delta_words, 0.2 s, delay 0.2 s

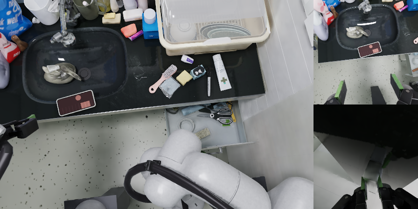R 235 1225 -16, 53 39 75, -6 -87 49, 23. L -361 594 78, -6 89 45, 99 0 13, 87. Camera 990, 0 98 20, 100 0 0

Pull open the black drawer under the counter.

R right 1 near 5 tipaway 0 close 23
